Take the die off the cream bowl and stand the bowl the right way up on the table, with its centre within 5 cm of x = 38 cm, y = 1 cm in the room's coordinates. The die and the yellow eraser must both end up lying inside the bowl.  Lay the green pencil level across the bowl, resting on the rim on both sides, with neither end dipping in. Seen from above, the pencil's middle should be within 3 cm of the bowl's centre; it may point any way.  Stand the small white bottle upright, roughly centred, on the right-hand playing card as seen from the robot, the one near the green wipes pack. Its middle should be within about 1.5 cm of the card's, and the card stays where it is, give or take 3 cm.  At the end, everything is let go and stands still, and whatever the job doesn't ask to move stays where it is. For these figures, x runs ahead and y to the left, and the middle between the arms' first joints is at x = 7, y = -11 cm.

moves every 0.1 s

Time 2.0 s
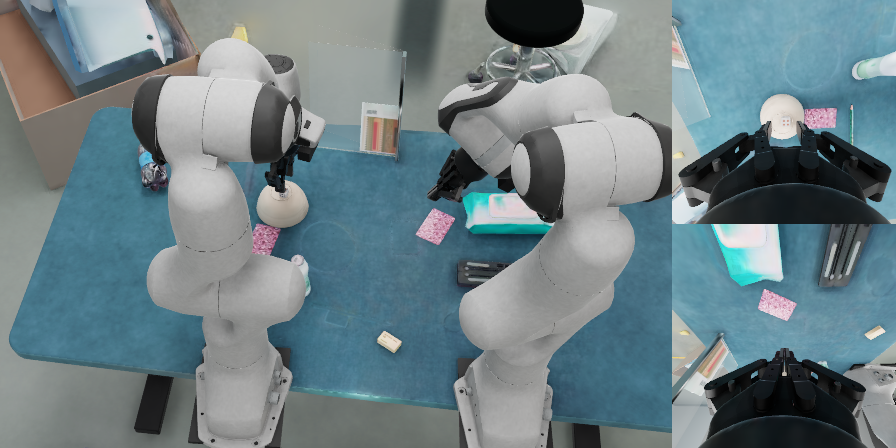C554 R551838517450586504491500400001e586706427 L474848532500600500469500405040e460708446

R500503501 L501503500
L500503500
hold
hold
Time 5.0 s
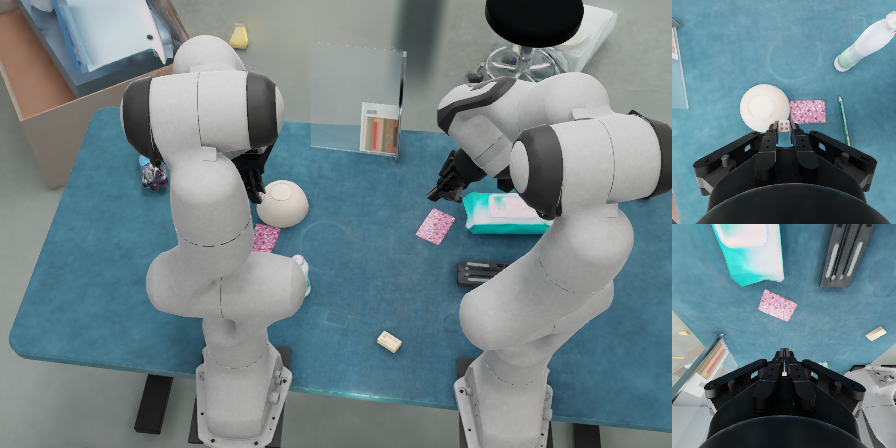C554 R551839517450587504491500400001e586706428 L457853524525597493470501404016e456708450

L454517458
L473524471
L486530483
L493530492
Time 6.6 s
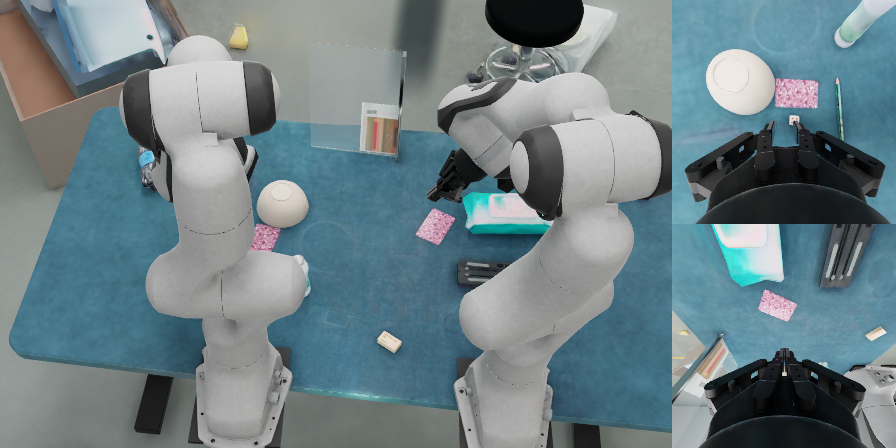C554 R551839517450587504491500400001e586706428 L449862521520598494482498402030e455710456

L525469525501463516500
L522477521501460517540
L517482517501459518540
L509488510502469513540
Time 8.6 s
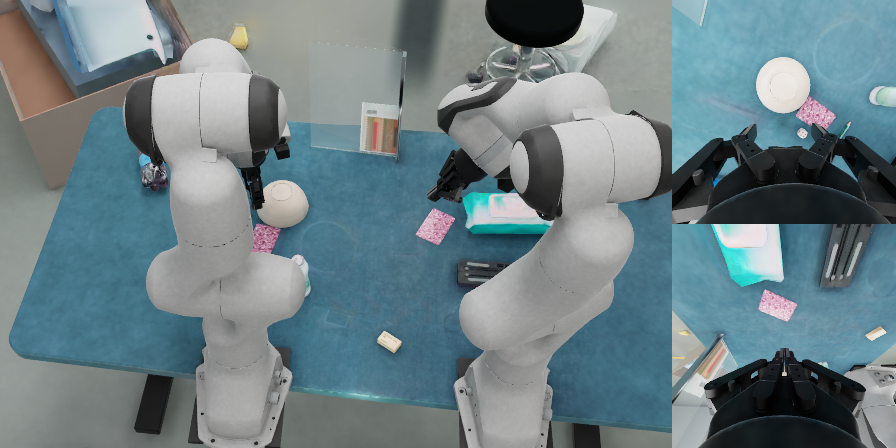C554 R551839517450587504491500400001e586706428 L456854529500600500531500405085e457708449

L499511501500501500477
L499521501500501500477
L498531501500501500481
L498538502500501500490
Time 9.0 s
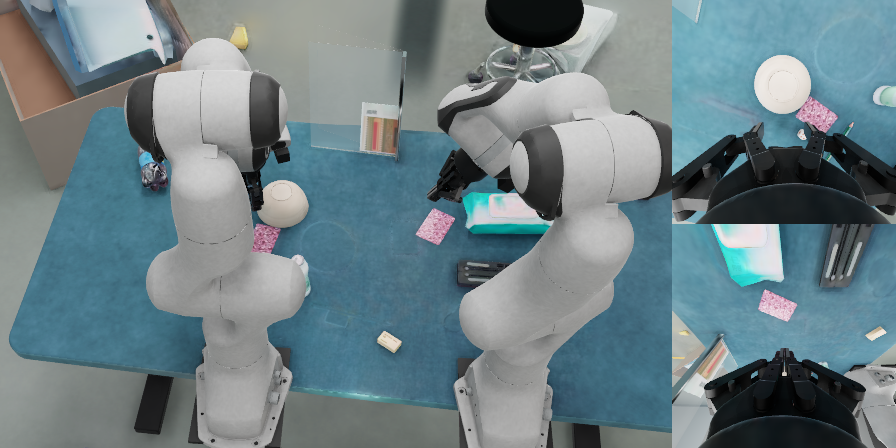C554 R551839517450587504491500400001e586706428 L456857528500600500531500405063e458709452

L498539503
L499537504
L507528507
L515519511500503499500
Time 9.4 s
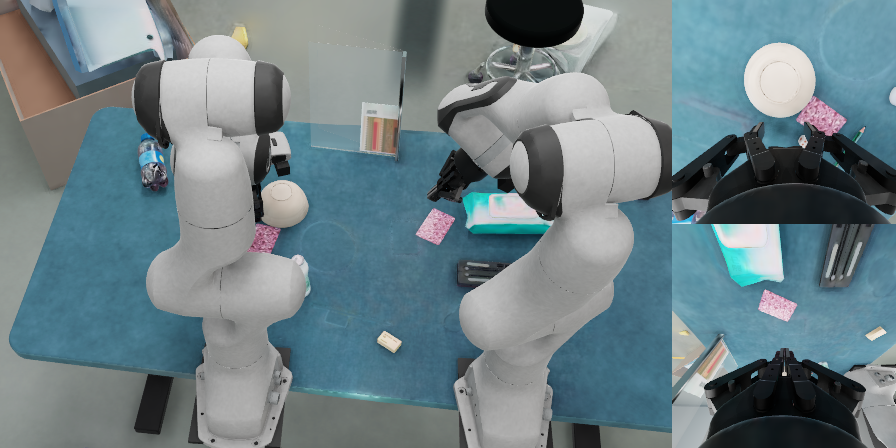C554 R551839517450587504491500400001e586706428 L456865527499600499531500405062e458712460

L524510517500507499500
L531505521500511499500
L542504525500518499500
L549504525499524499500
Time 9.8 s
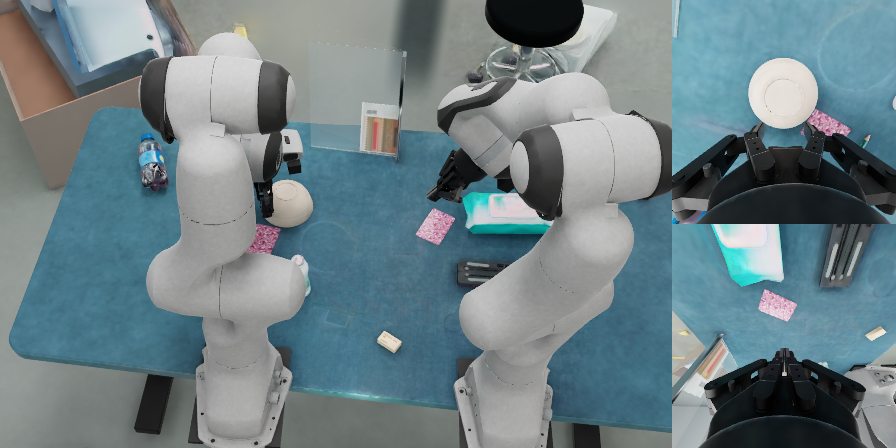C554 R551839517450587504491500400001e586706428 L464865532499600502520502402062e460713463

L554505523498529499500
L556506521498533500500
L556506517497535500500
L556506513497536500500
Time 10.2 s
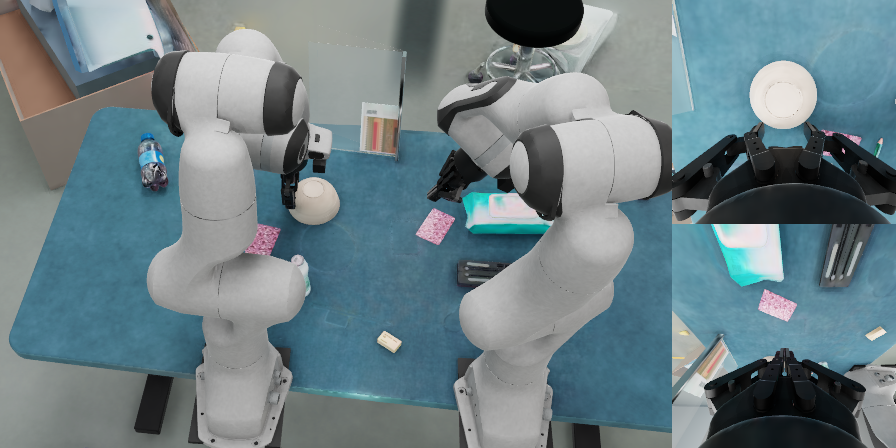C554 R551839517450587504491500400001e586706428 L479864537500600502488502401062e464714465

L556506507497537500500
L556506503497537501500
L555506496497536501500
L556506492497535501500
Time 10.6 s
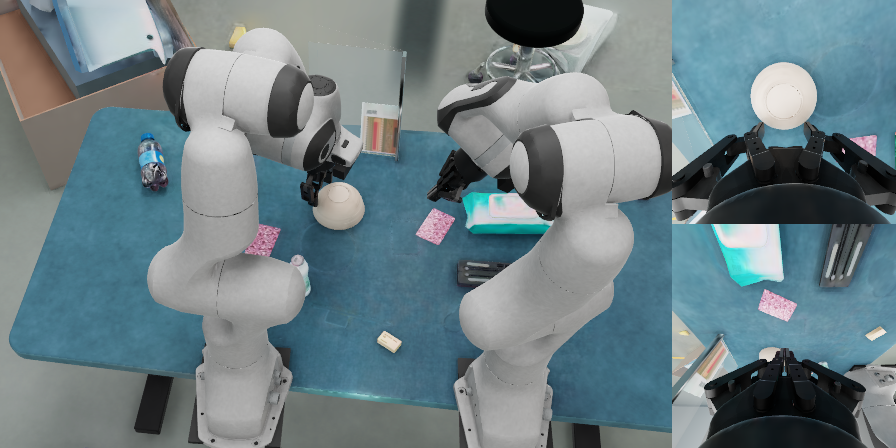C554 R551839517450587504491500400001e586706428 L494864537500600502454502411062e467715466

L555506485497534500500
L554506479497533500500
L543506481497526500500
L532507484497519501500
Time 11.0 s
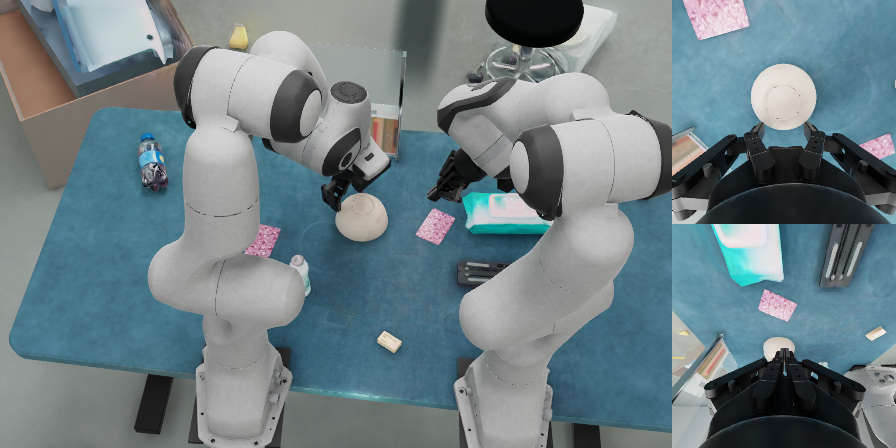C554 R551839517450587504491500400001e586706428 L509863532501600502430502429062e470715465

L521507489497512501500
L514507492497508501500
L510507494497506501500
L509507495497505500500
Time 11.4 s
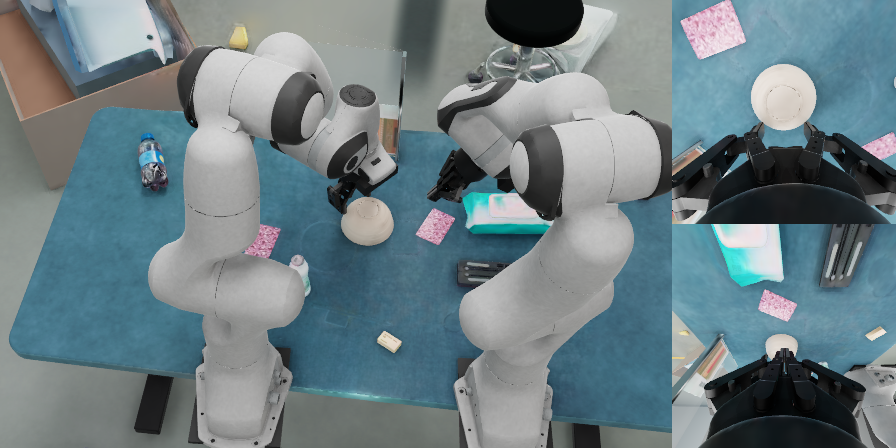C554 R551839517450587504491500400001e586706428 L511863530500600502425502434062e471715465

L508507495497504500500
L508507495497503500500
L504494496497502500500
L500481497497502500500
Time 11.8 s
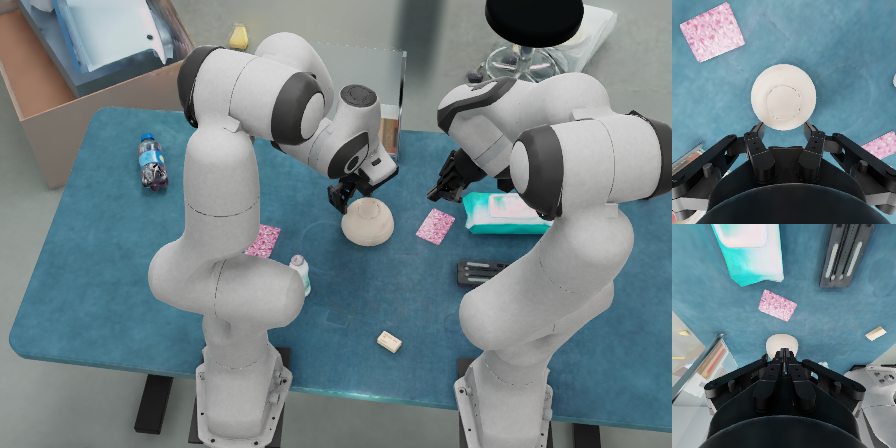C554 R551839517450587504491500400001e586706428 L512863530500600502424501435062e471715464

L495479492494490493500
L491477489491479487500
L487483484489471482500
L484489480489468481500
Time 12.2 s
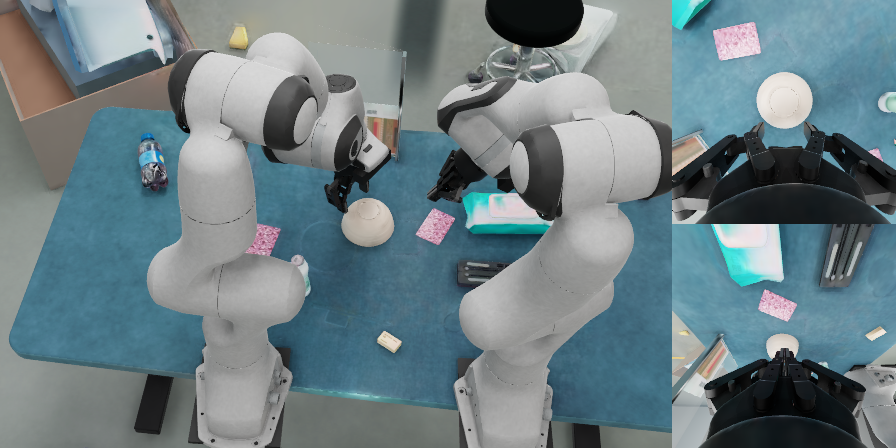C554 R551839517450587504491500400001e586706428 L510858528514599495440504420062e468712460

R492514501 L486493480489466480523
R484528502 L490494480489466480523
R477541504 L494494484489466479519
R475551505 L496493487489466479511
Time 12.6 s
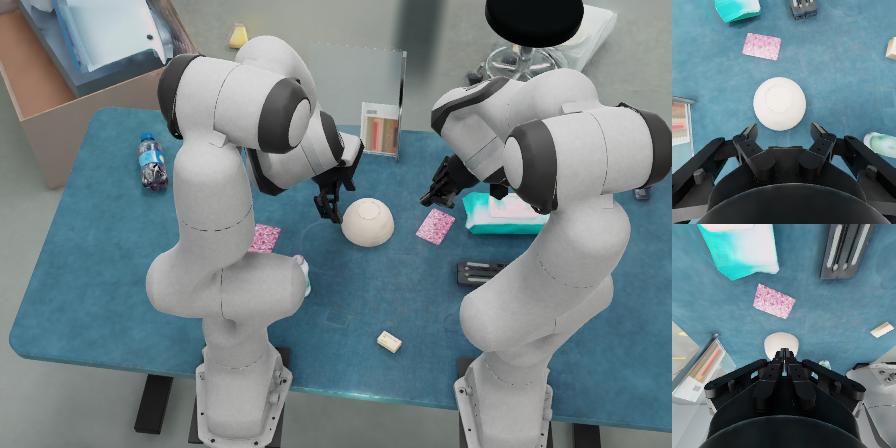C554 R547844516448585505489499401001e584706433 L506858523536593493474503403084e466711457

R483542507501498497499 L499493492493476485500
R491529510502498497499 L501494495496487491500
R497516512502498498499 L504494498499494495500
R500507513503498499499 L506494499500498496500
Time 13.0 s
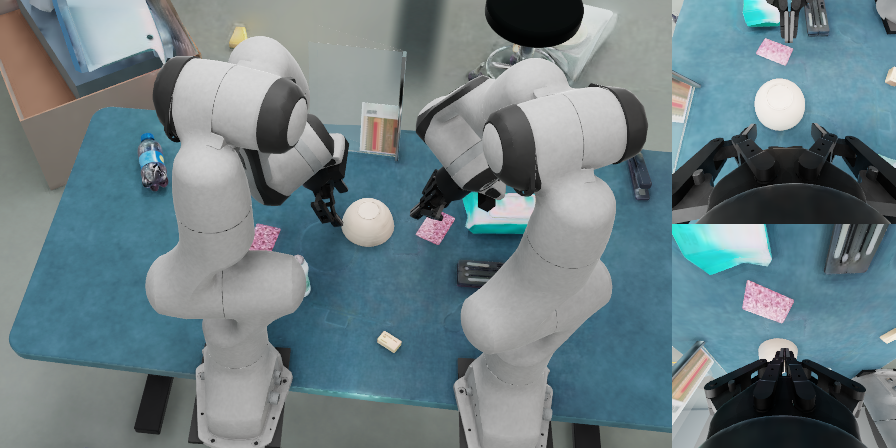C554 R543852515449586503489497401001e578708442 L505857521544589495490500401085e465710456

R500504511503499499499 L506494499500499497500
R500503510503499499499 L505495498500499497500
R501504507 L503496499
R500504504 L501497499
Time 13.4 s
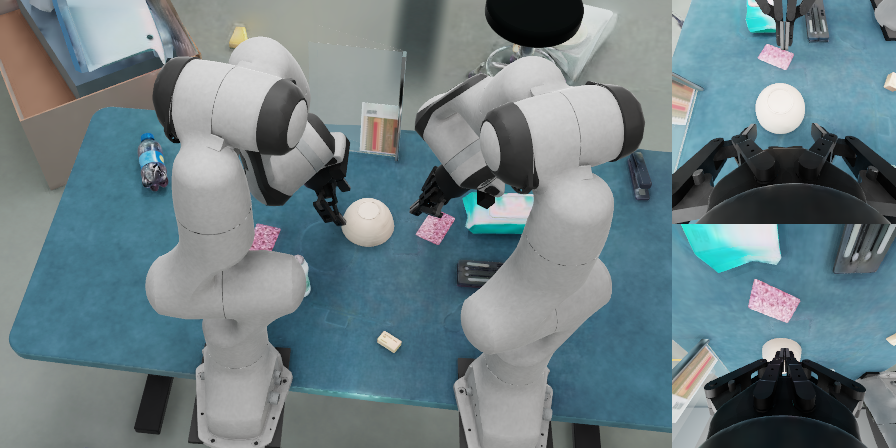C554 R543852517450586505490500401001e578708443 L507856521546588495491500400085e465710455

R500503502
R501502501
hold
hold
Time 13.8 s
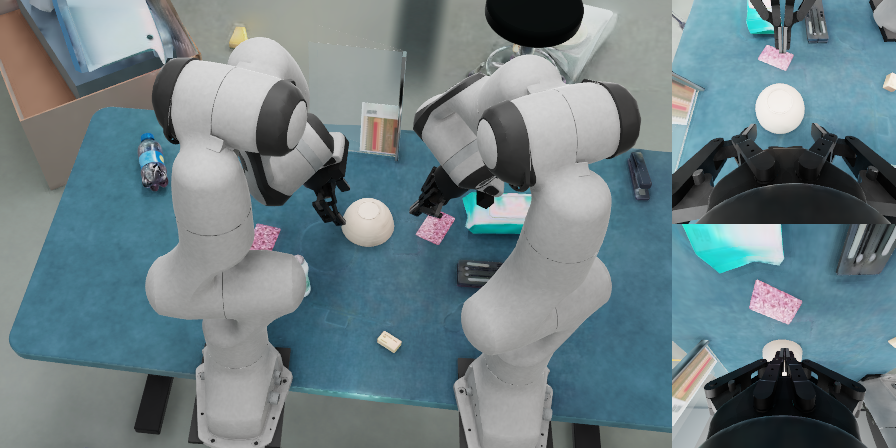C554 R543853518450587505490500400001e577709444 L506856521547588496491500400085e465710454

hold
hold
R499498499
R499498499
R499498499
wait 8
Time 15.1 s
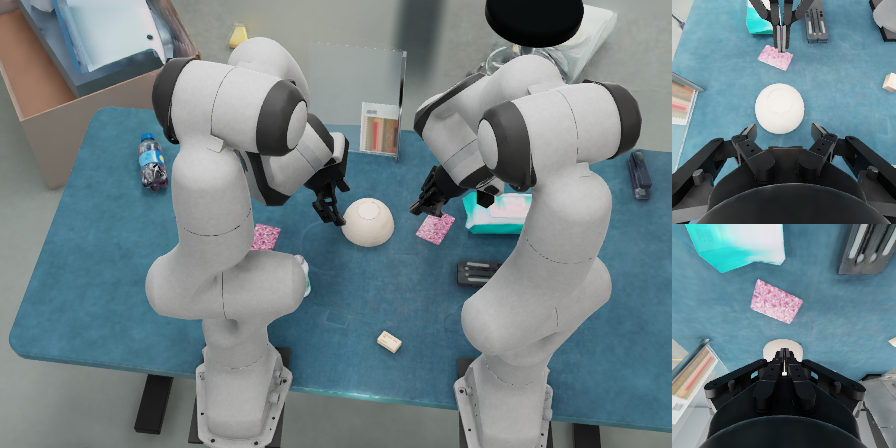C554 R543853518450587505490500400001e577709444 L506856521547588495491500400085e465710454

hold
R500501498
R500501498
R495509502 L499510505
R489517505 L497519509
R486528507 L498530510
